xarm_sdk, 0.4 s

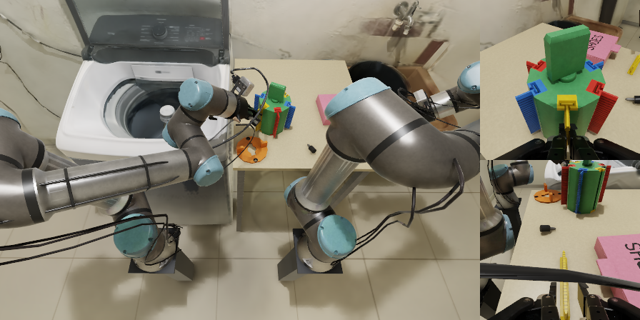R 342 -472 954, 3 73 -68, 100 -4 0, 30. L 382 -68 982, 42 -57 -70, -81 -59 0, 6. Camera -184 3 1611, 52 -1 -85, 0 -100 2
right.set_servo_cartesian([342.1, -471.5, 954.0, -179.9, -47.0, 87.5])
right.set_gripper_position(290)
left.set_servo_cartesian([382.4, -67.5, 982.2, -180.0, -45.3, -54.0])
left.set_gripper_position(57)

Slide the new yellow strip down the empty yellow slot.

right.set_servo_cartesian([343.8, -440.0, 923.5, -179.9, -46.9, 87.5])
right.set_gripper_position(286)
left.set_servo_cartesian([382.4, -67.5, 982.4, -179.9, -45.3, -54.0])
left.set_gripper_position(0)
